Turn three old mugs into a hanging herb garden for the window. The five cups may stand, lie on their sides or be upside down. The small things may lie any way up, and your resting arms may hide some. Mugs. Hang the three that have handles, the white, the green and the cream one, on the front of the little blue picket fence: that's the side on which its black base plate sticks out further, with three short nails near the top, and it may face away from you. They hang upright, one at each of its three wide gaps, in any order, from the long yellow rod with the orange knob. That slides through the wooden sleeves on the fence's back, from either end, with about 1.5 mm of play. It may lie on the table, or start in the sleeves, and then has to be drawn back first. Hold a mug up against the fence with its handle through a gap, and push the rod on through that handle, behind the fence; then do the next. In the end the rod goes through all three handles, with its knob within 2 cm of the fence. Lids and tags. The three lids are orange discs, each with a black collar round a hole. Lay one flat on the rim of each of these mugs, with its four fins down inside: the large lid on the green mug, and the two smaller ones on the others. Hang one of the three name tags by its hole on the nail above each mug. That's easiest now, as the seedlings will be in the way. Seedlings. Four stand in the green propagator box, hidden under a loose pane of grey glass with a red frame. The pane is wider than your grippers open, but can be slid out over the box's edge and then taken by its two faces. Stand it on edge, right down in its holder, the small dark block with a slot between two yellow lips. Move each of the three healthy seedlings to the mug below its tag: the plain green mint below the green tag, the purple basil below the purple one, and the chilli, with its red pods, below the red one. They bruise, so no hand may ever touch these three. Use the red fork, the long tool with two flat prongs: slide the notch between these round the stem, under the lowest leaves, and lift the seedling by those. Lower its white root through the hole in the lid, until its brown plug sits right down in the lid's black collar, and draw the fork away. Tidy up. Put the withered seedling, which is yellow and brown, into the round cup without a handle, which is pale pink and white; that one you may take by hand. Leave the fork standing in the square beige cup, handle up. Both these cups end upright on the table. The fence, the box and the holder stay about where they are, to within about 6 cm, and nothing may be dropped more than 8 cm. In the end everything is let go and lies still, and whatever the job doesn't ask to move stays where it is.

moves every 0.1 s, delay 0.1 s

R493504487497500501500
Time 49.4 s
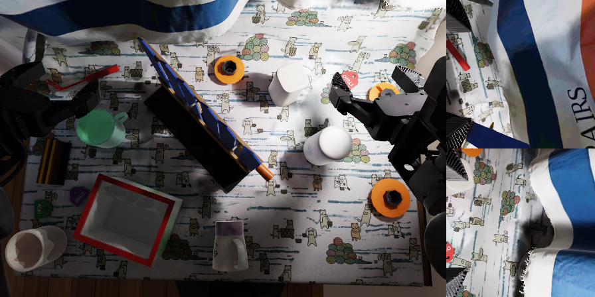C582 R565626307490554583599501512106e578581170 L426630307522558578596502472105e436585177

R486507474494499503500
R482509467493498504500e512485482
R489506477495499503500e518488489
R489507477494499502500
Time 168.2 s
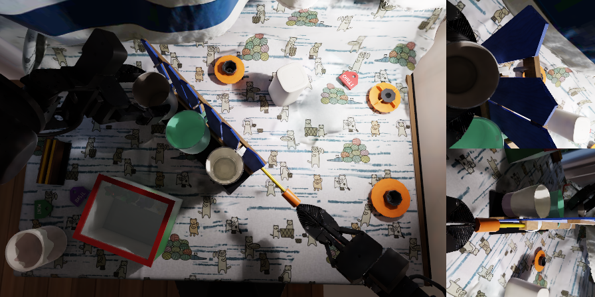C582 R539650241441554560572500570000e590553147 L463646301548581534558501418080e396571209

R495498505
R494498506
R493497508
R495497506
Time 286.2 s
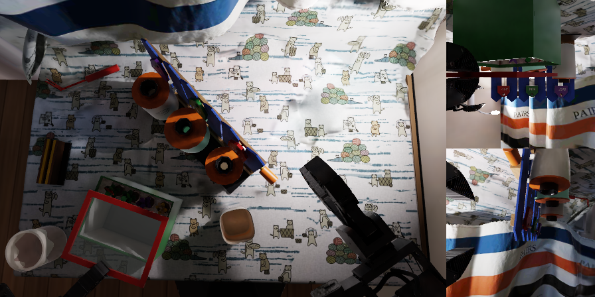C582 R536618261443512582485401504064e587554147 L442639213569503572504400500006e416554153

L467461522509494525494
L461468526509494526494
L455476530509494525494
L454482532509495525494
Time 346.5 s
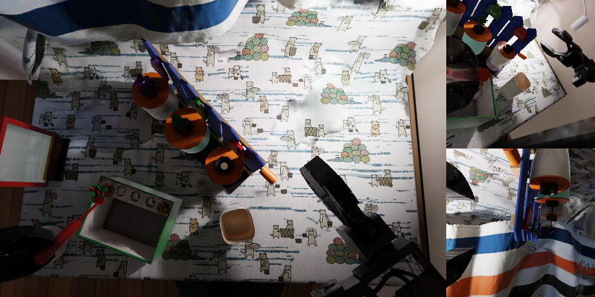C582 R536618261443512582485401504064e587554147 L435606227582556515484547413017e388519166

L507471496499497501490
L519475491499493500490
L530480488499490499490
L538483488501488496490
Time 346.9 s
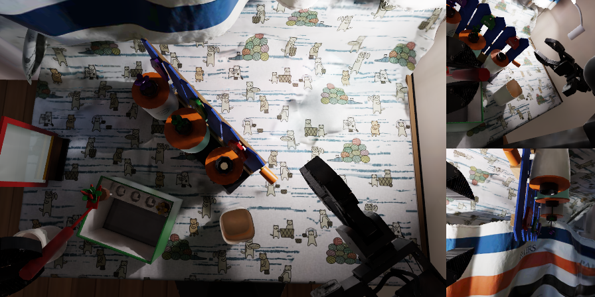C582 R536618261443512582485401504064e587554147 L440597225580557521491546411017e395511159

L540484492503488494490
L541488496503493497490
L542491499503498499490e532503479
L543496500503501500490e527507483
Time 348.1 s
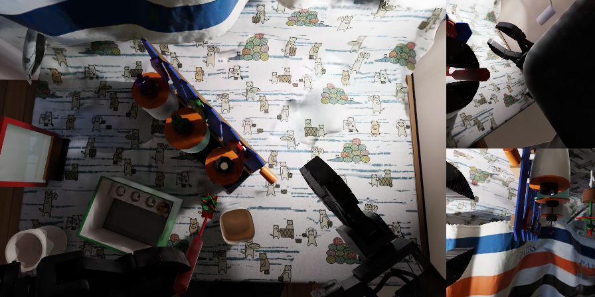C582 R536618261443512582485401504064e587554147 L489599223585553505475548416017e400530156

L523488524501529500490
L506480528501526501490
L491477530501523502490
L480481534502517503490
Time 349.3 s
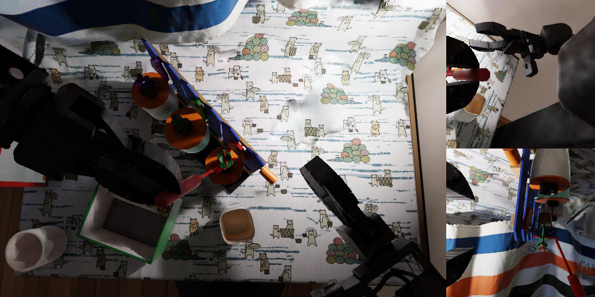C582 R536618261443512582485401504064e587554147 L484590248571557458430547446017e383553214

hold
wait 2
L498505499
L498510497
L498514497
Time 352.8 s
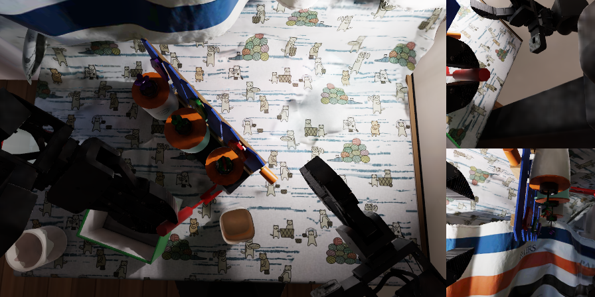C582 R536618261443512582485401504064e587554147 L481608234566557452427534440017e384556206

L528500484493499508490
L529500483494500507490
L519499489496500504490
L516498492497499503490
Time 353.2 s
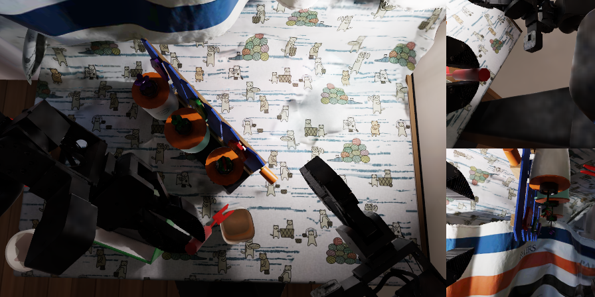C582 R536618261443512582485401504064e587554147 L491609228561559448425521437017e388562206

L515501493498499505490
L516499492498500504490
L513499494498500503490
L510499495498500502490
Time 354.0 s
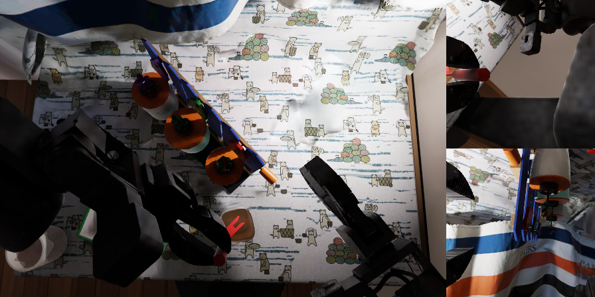C582 R536618261443512582485401504064e587554147 L499610225556563446425510434017e394569207

L506499497e502502508
L503499498e498499507
hold
hold
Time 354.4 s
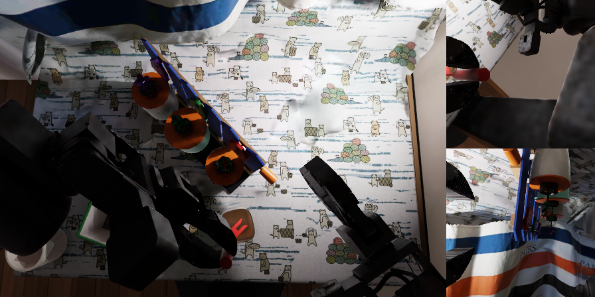C582 R536618261443512582485401504064e587554147 L500610224555563445425509434017e395570208

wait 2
L501511500499500501490
L501523501
L501530502
L501531502
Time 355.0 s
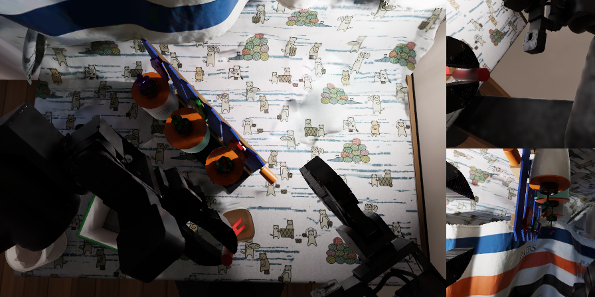C582 R536618261443512582485401504064e587554147 L501617224555563445425508435017e396572208

L502531502
L502529502
L501519501
L501515501
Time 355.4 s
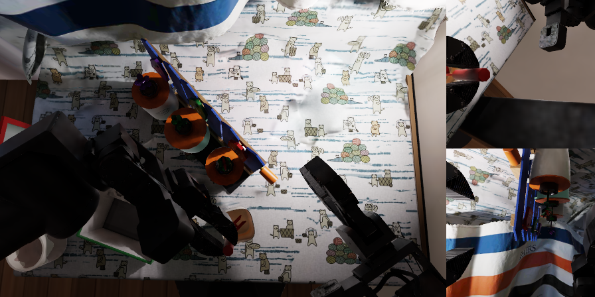C582 R536618261443512582485401504064e587554147 L501627224555563445425508434017e399574208

L502516502
L501516502
L501513501
L501510501
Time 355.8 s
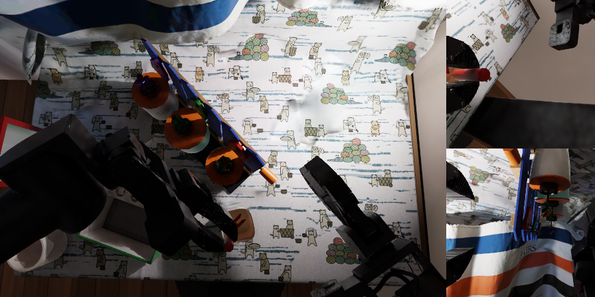C582 R536618261443512582485401504064e587554147 L501633225555563445425508434017e400575208

L501508501
L501508501
L501509501
L501508501
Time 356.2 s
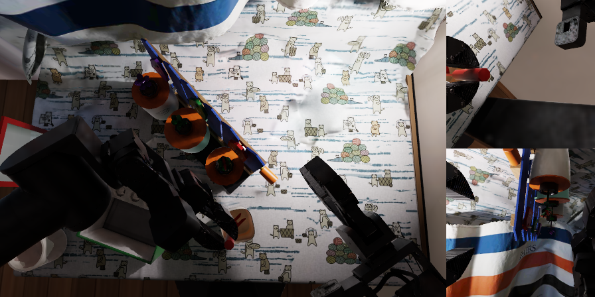C582 R536618261443512582485401504064e587554147 L502637225555563445425508434017e401576209

L501507501
L501504501
hold
L500500501500499500522
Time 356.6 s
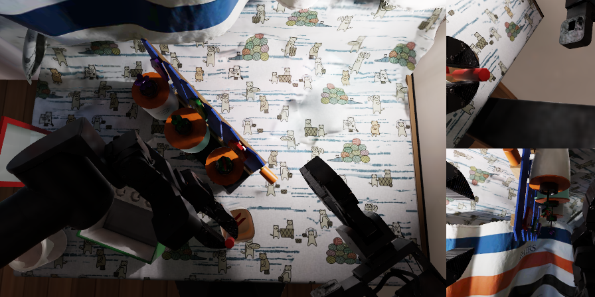C582 R536618261443512582485401504064e587554147 L502638225555563445425508434017e402577209

L500500500500499500522
L500500500500500500519
L499500501500500500507
L499501501
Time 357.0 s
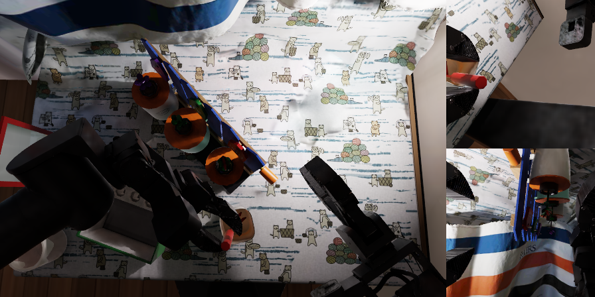C582 R536618261443512582485401504064e587554147 L502638225555563445425508434036e402577208

hold
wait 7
L499499500
L498498499
L495497499
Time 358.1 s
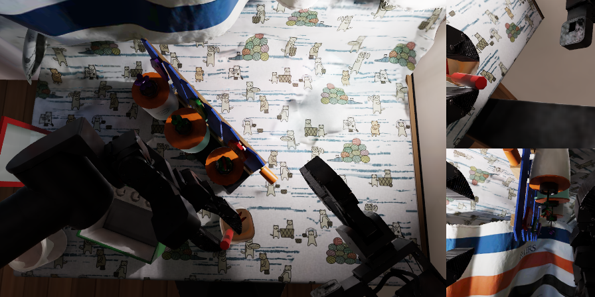C582 R536618261443512582485401504064e587554147 L501638225555563445425508434037e401576209

L494497499
L489488505
L485479510
L482479514500497499500
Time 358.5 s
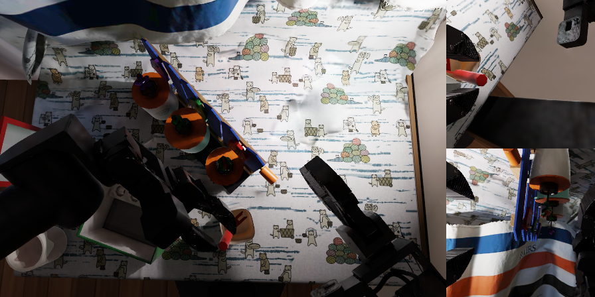C582 R536618261443512582485401504064e587554147 L497633227555562445425508434037e398573208

L481483514499494498500
L480494510496485496500
L480503507493477494500
L473510503492474494482
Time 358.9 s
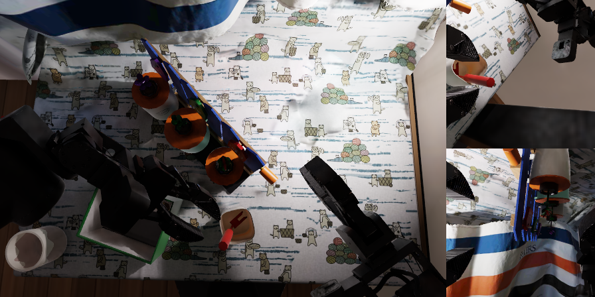C582 R536618261443512582485401504064e587554147 L492629232568557453438509422037e391565206

L470510502493473494482
L470510500494473495486
L472510498494474495495
L471510497495474496500e495478475
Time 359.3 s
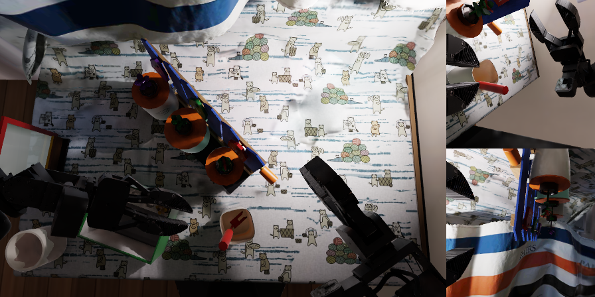C582 R536618261443512582485401504064e587554147 L481632236588544484479507402020e383551196

L469511497496473497500e498480473
L470509497496472498500
L471509496495472500500
L476508495496475500500
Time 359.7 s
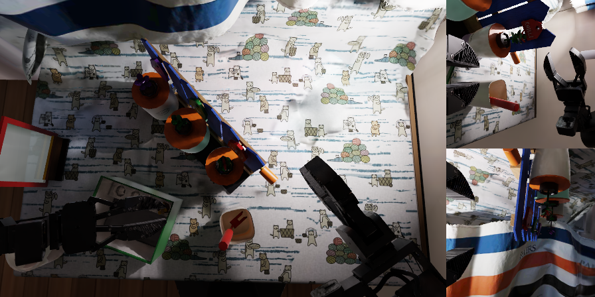C582 R536618261443512582485401504064e587554147 L470634237590541515515504401020e383545188

L480508494497479501500e510493469
L486507496497485501500
L490505497498490501500
L494502499499495500500
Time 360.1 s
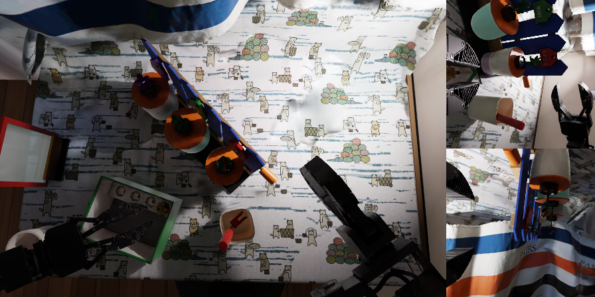C582 R536618261443512582485401504064e587554147 L462637236582543538542500409020e385542178

L498501498
hold
hold
hold
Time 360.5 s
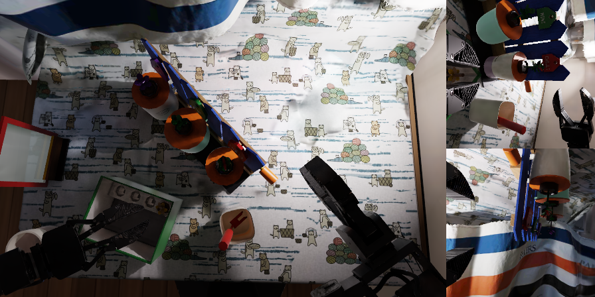C582 R536618261443512582485401504064e587554147 L462637236582543539543500410020e386542176

hold
L505506501
L508512503
L506509503
L505509503
L505510502
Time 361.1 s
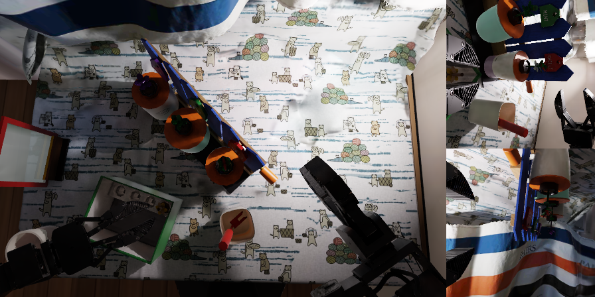C582 R536618261443512582485401504064e587554147 L464640237582542539543499410020e388545176

L506510502
L503506501
L503505501
L503506501
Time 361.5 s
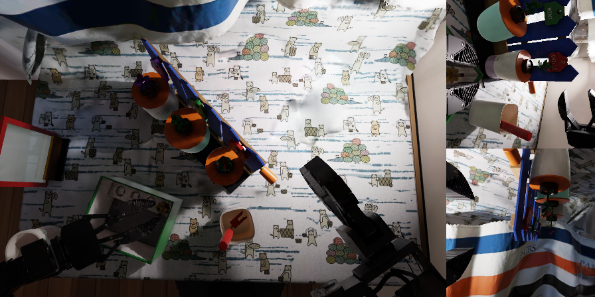C582 R536618261443512582485401504064e587554147 L466643238582543539543499410020e390549176

L504507501
L504508501
L504507501
L502504500
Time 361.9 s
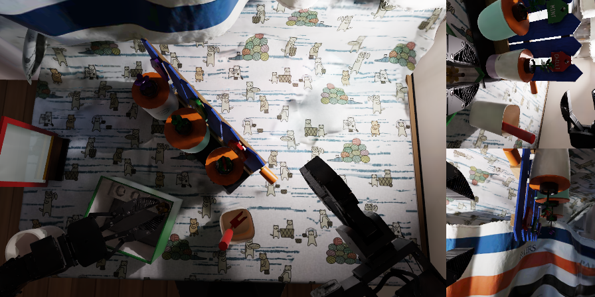C582 R536618261443512582485401504064e587554147 L467646239582542539543499410020e391551175

L501502499
L500502499500500500480
L500501499500500500480
L501500499500500500488
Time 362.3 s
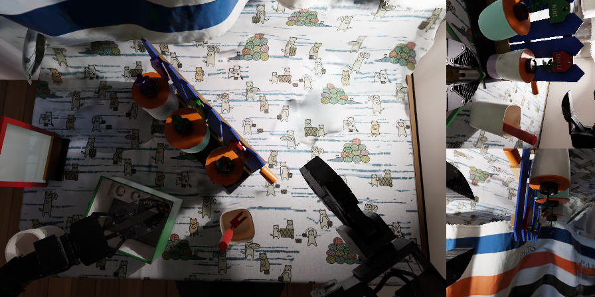C582 R536618261443512582485401504064e587554147 L467647239582542539544499410005e392552175

hold
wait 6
L500496500
L500491500
L500483501
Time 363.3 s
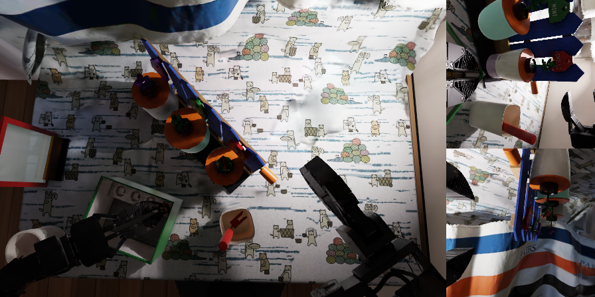C582 R536618261443512582485401504064e587554147 L468646238581543539544499410005e391551175

L500479501
L500472501
L500467500
L489468497500495499496
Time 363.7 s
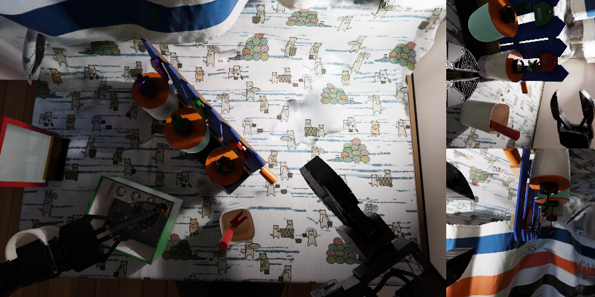C582 R536618261443512582485401504064e587554147 L468636239581542540544500410005e387543176

L478472494500490498495
L464476489499483498496
L456476488499478498495e516468464
L452479485498477499496e521468462
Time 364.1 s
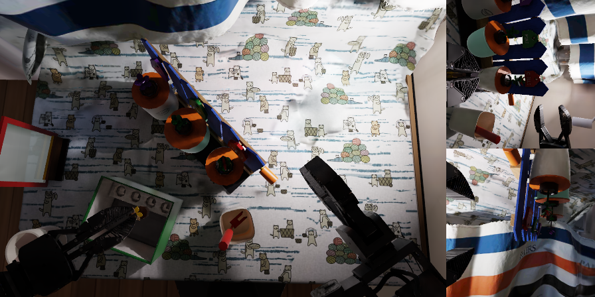C582 R536618261443512582485401504064e587554147 L456623236572539557563498422005e387528169

L451478487499477500495
L451478487499476500495
L451479485499476501495
L449486484499475501495
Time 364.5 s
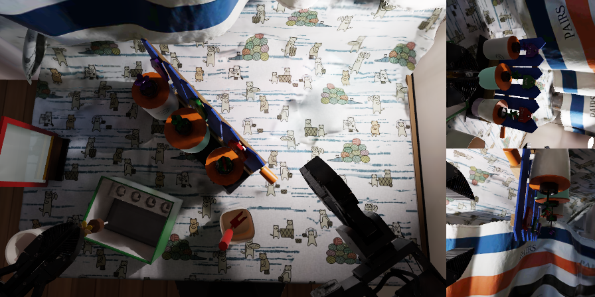C582 R536618261443512582485401504064e587554147 L436613232549539578586497448005e397518157

L448492484499474502495
L450505482498474502495e530497476
L451513481498474501495e529506478
L452517483498474501495
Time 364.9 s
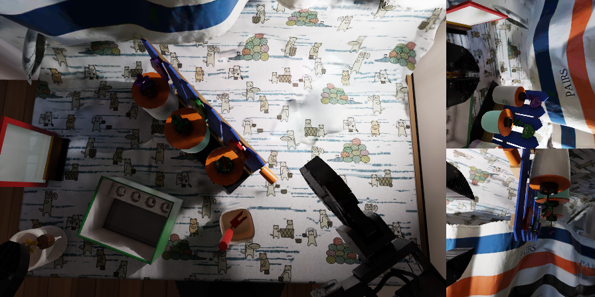C582 R536618261443512582485401504064e587554147 L417613226519542589598498480005e405514149

L452518485499475501495
L460517486500479501495
L466516488500482501495
L475512492500487500495
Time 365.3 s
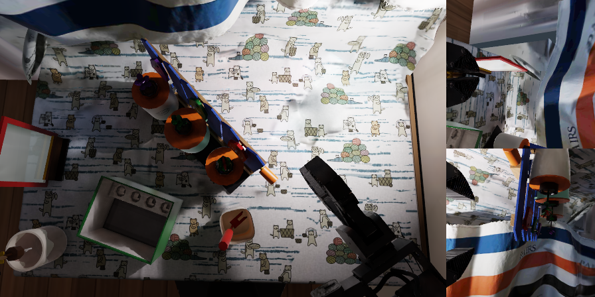C582 R536618261443512582485401504064e587554147 L397620219486543589599500516005e414520144

L483509494500491500495
L491504497500495501495e508505496
L497502499
L499499501
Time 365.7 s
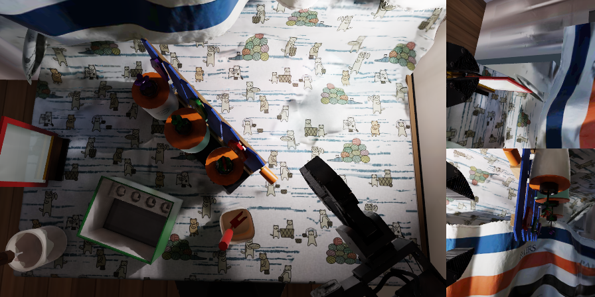C582 R536618261443512582485401504064e587554147 L393623218478543587597500524005e416522142

L499499502
L499499502
L499499502
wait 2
L497514505496501498495
L495529509491501497495
L497521509494500499495
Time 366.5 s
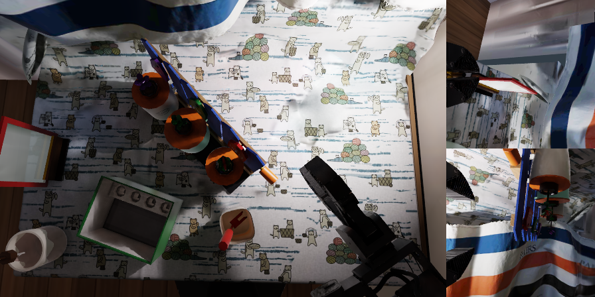C582 R536618261443512582485401504064e587554147 L392629219479550584597500524005e414523144

L498520509494500499495
L499527508492500498495
L499524510493501498495
L499519507495500498495
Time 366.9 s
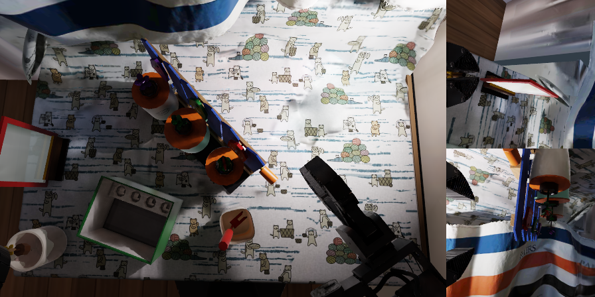C582 R536618261443512582485401504064e587554147 L391638222480558579597500524005e410525146

L499516505497500499495e499508502
L500513504498500499495e501508501
L498511503498500499495
L498507501
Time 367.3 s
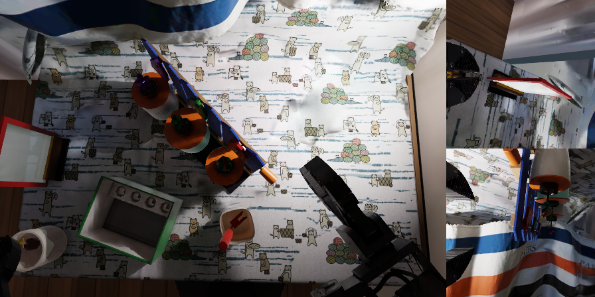C582 R536618261443512582485401504064e587554147 L391644223481561577597499524005e408528148

L499506501
L500507499
L500508499
L500509499
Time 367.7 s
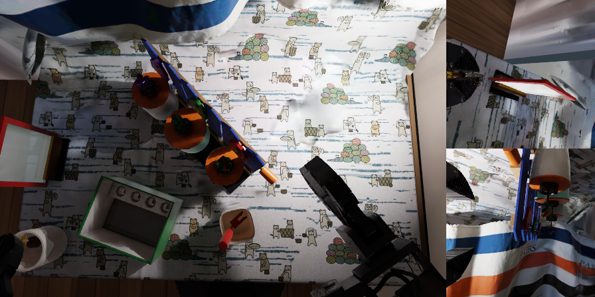C582 R536618261443512582485401504064e587554147 L391646224482562577597499524005e408530148

L500509499
L501505499
L501502499
L501501498
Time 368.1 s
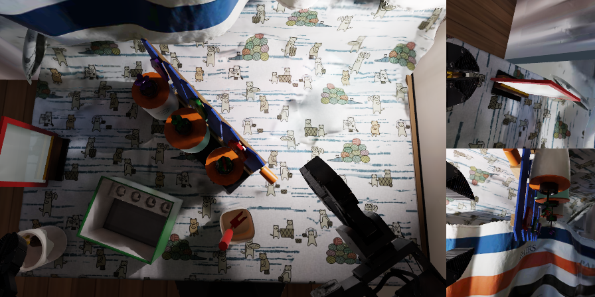C582 R536618261443512582485401504064e587554147 L391648224482562577597499524005e409532148

L501501498
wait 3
L500501499499500500517
L500500500500500500517
L500500501500500500514
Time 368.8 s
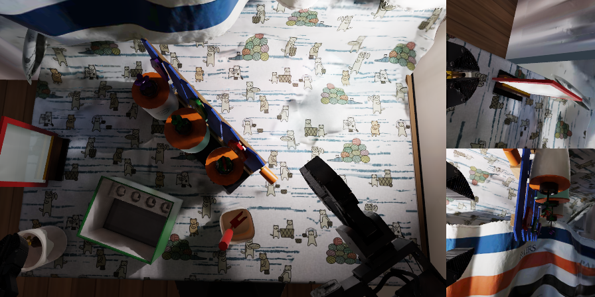C582 R536618261443512582485401504064e587554147 L391648223482562576597499524011e409532148

L500500501500500500506
hold
hold
hold
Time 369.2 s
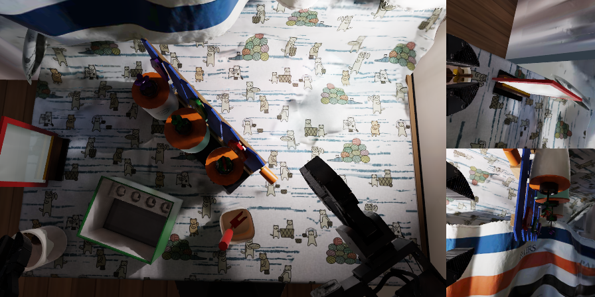C582 R536618261443512582485401504064e587554147 L391648224482562576597499524021e408530148

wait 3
L500489497
L501478494
L500472492
L500472492
L500472492
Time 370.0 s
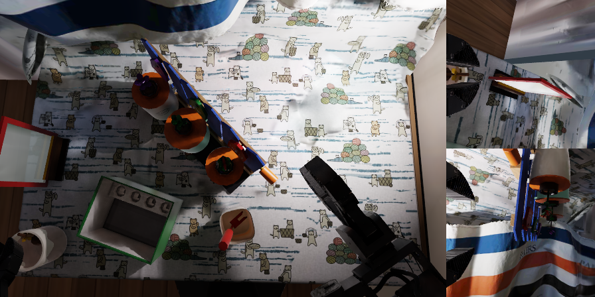C582 R536618261443512582485401504064e587554147 L392640222482562576597499524021e408524148

L500472492
L500472492
L500472491e509471497
L499483494e508482496
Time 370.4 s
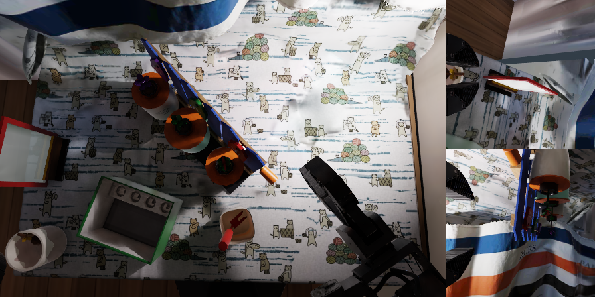C582 R536618261443512582485401504064e587554147 L393629219482562576597499524021e408513147

L499494498
L499498500
hold
hold
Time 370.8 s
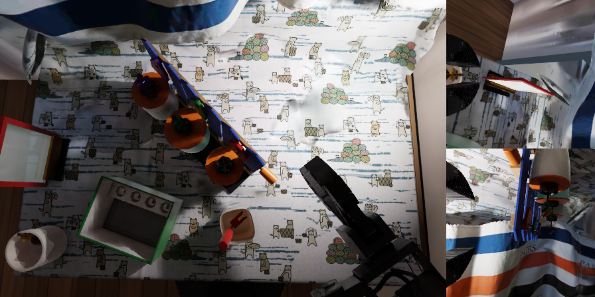C582 R536618261443512582485401504064e587554147 L393626218482562576597499524021e409510147

hold
hold
hold
hold
